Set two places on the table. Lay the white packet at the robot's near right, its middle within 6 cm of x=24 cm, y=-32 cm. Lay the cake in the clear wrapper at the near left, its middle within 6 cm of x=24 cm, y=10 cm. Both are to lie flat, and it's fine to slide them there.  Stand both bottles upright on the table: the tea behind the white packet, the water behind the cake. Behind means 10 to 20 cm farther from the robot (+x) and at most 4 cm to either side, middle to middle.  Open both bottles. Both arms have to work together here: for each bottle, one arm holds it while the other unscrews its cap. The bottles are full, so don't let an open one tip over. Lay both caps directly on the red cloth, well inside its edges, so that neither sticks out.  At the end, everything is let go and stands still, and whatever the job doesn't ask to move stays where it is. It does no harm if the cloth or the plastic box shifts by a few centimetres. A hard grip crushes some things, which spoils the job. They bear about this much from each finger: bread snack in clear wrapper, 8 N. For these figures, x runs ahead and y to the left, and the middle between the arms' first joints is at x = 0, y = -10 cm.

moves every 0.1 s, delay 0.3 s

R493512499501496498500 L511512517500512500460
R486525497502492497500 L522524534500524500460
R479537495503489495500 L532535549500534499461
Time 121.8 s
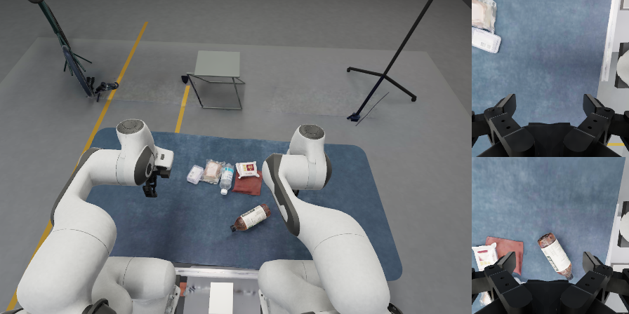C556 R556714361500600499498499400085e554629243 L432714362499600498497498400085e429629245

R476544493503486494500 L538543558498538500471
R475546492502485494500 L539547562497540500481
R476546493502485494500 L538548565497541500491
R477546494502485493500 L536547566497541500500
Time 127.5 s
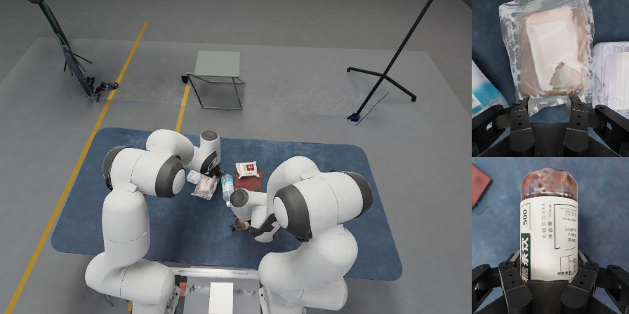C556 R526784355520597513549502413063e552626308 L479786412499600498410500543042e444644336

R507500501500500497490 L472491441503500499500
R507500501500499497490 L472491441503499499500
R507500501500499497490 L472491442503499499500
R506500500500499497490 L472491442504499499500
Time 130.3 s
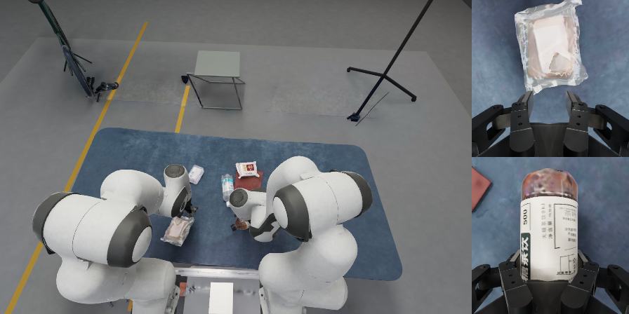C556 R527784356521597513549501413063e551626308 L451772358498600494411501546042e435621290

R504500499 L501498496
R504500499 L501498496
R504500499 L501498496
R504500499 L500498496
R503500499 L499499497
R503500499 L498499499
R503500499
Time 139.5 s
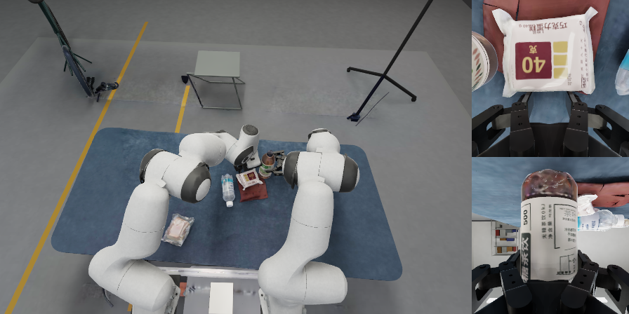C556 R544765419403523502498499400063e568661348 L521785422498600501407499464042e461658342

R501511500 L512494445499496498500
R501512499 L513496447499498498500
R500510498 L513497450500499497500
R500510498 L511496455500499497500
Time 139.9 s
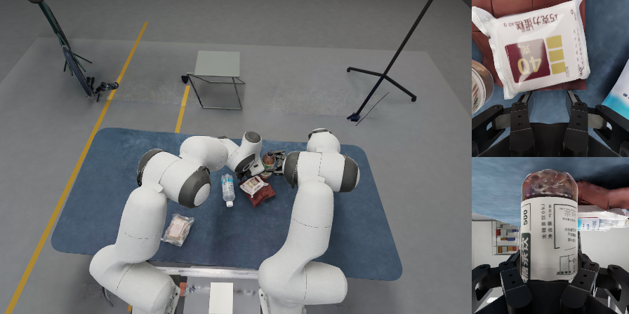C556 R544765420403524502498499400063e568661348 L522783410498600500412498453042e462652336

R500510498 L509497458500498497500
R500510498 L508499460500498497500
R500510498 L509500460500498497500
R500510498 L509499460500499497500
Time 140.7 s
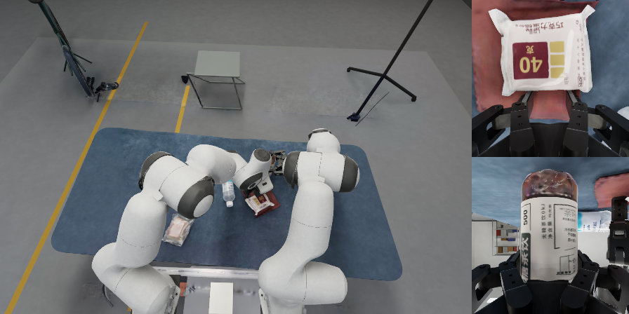C556 R545765420403524502497500400063e568661348 L530785388497600499412497453042e466647328

R500510498 L512499452501499497500
R500510498 L508499459
R500510498 L509499456
R500510498 L509498454
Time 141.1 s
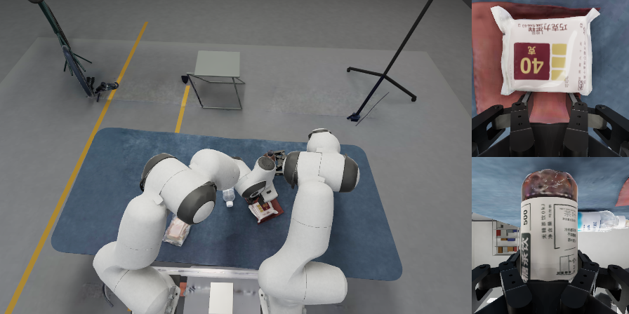C556 R545765420403524502497500400063e568661348 L535786379498600499412498452042e468645325

R500510498 L506498461
R500510498 L505498463
R500510498 L504498466
R500510498 L503498467
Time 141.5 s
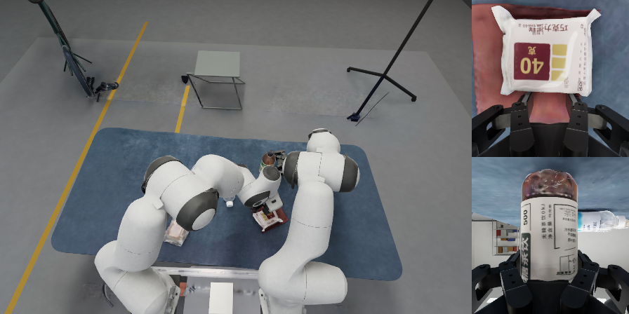C556 R545765420403524502497500400063e568661348 L539786368499600499412498452042e469644321

R500510498 L504498467
R500510498 L499496478
R500510498 L495493489
R500510498 L491479499
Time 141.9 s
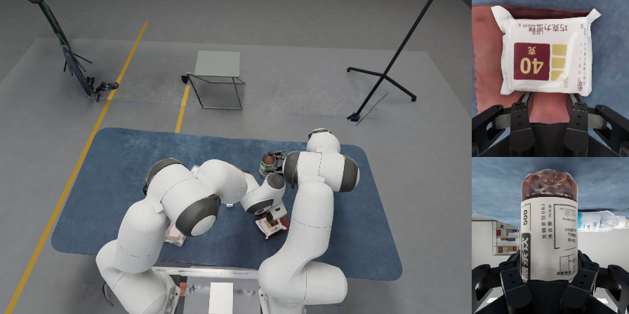C556 R545765420403524502497500400063e568661348 L542786360499600499412498452042e471642318

R500510498 L489465505
R500510498 L487456506
R500510498 L487463502
R500510498 L486466500
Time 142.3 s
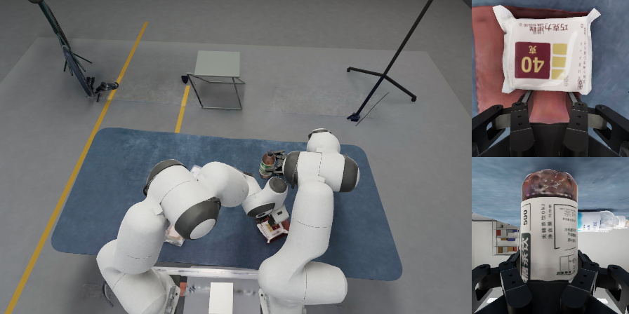C556 R545765420403524502497500400063e568661348 L543785357499600499412498452042e471642317

R500510498 L486473498
R500510498 L486477498
R500510498 L487480498
R500510498 L488482497
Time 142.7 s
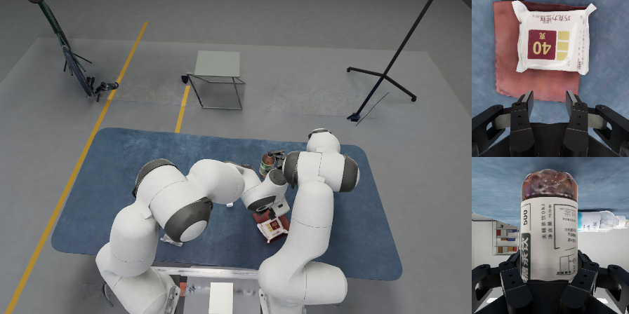C556 R545765420403524502497500400063e568661348 L543774362499600502413500451042e466637314

R500510498 L489484496
R500510498 L490486495
R500510498 L491487495
R500510498 L491487495
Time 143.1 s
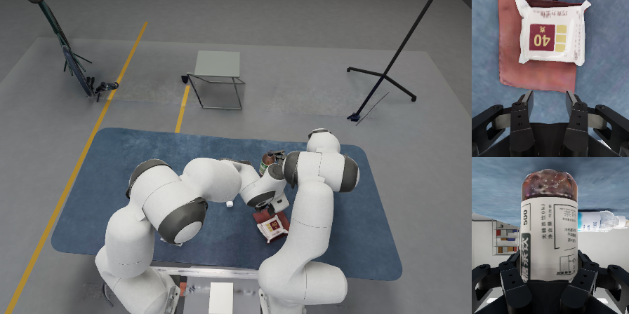C556 R545765420403524502497500400063e568661348 L541769364499600502413500451042e464635312

R500510498 L491487496
R500510498 L492490495
R500510498 L493492494
R500510498 L494495493
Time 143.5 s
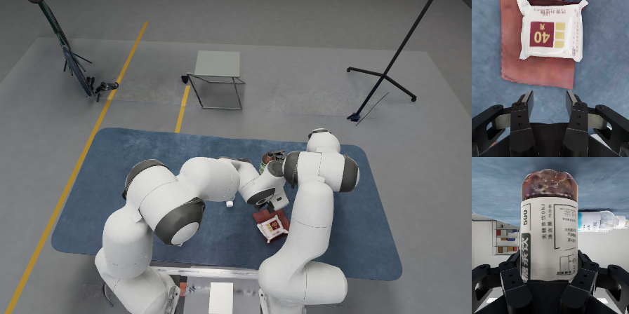C556 R545765420403524502497500400063e568661348 L540767365499600502413500451042e462634311

R500510498 L494496492
R500510498 L494496492
R500510498 L494496492
R500510498 L494496492
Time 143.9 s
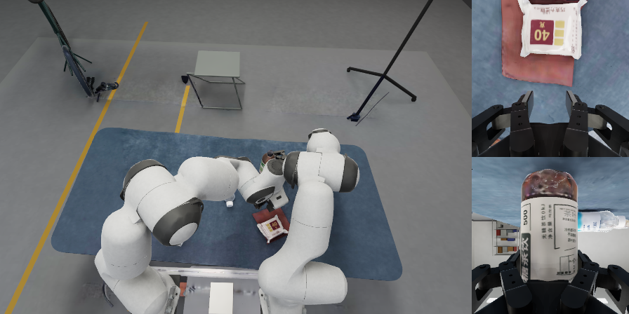C556 R545765420403524502497500400063e568661348 L540765365499600502413500451042e461633311

R500510498 L494496492
R500510498 L494497493
R500510498 L494497495
R500510498 L496498497
R500510498 L498499498
R500510498 L499500498
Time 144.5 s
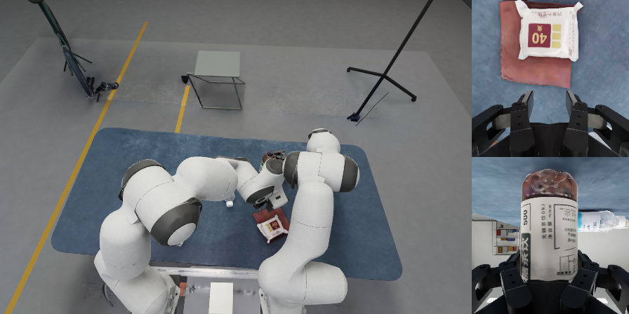C556 R544765420403524502498500400063e568661348 L539764364500600500413500451042e460633310

R500510498 L499501498
R500510498 L499501498
R500510498
R500510498
R500510498
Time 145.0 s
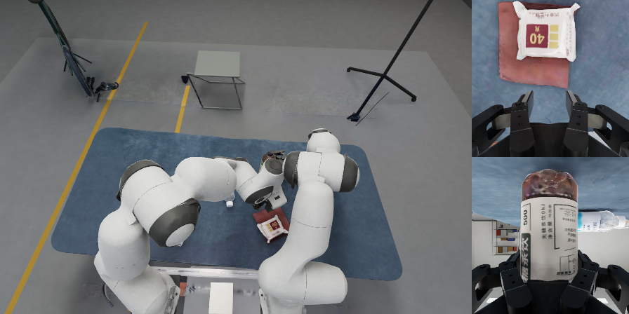C556 R544765420403524502498500400063e568661348 L539764364500600500412500452042e460632310

R500510498
R500510498 L507513498500503500508
R500510498 L513527495500507500508
R500510498 L515530495500507500505
R500510498 L518539496501508500500
R500510498 L520544499502508500500
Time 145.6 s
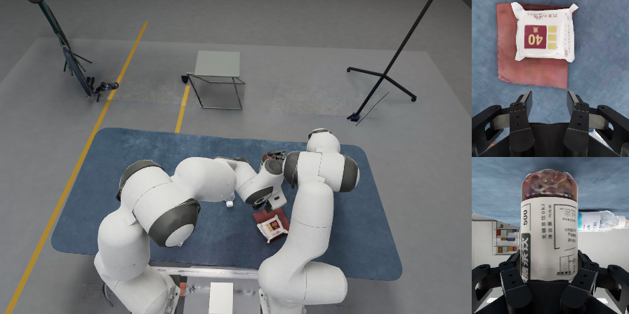C556 R544765420403524502498500400063e568661348 L538764363500600499412499453048e460632310

R500501498 L518544502502506499500
R500493498 L516542505502504499500
R503486499 L513537508502502499500
R505479501 L511533510
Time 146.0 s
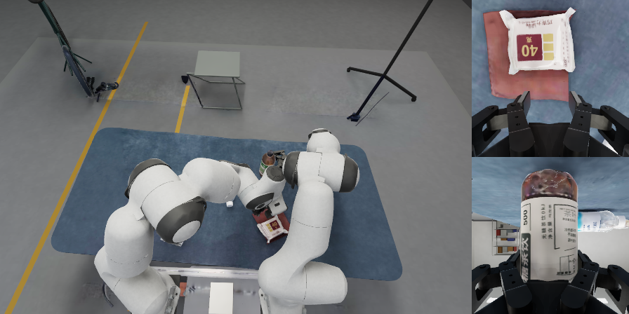C556 R544765420403524502498500400063e568661348 L540773359499600498409498459050e463635313

R511475504 L510528511503501500500
R517470507 L510525511503501500500
R520467507 L510522510503501500500
R520466506 L510521509503501500500
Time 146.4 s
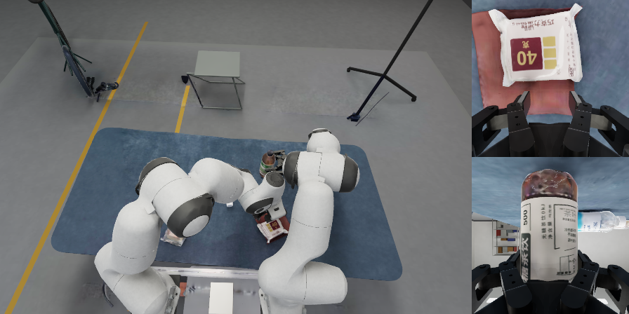C556 R545765421403524503497500400063e569661348 L541781358500600497408499461050e467640317

R516468502497498501490 L509517509504501500500
R511469499497498502490 L509514509504500500500
R506472495497497502490 L506512516504502500500
R502475493496497502490 L503510523503503500500
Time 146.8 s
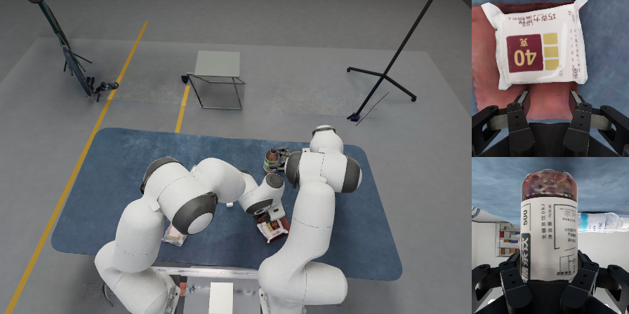C556 R549763424404526505496502400063e570661348 L542785359500600496408498461050e469642319

R500476492496497502490 L499510534503506500500
R500476492496497502490 L496510542503508500500
R500476492496497502490 L492511549502510500500
R500476492496497502490 L490511552502511501500
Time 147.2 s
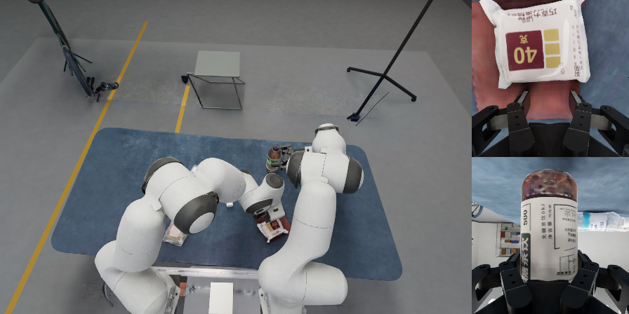C556 R552761426404527506495503400063e571661348 L542786361500600497407499463050e469643320

R500476492496497502490 L489511552502511501500
R500476492496497502490 L490511551501511502500
R500476492496497502490 L491511550501512502500
R500479493497498502490 L491511550501512502500
